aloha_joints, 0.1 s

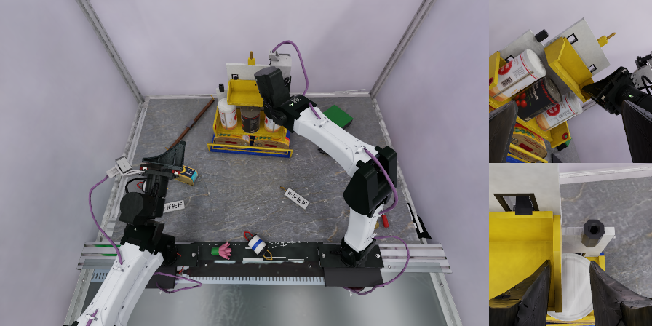R joints 38 109 104 -25 41 19, 478 -69 278, 91 -13 -38, -13 -99 3, 28. L joints -15 19 12 24 -9 -57, 254 234 298, 96 -10 28, -29 -47 83, 81. Camera -108 16 857, 49 3 -87, 1 -100 -3
[-0.270, 0.332, 0.204, 0.417, -0.152, -0.999, 0.96, 0.655, 1.909, 1.810, -0.428, 0.721, 0.334, 0.33]

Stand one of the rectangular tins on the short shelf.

[-0.270, 0.332, 0.204, 0.417, -0.152, -0.999, 0.95, 0.626, 1.762, 1.812, -0.718, 0.566, 0.357, 0.34]
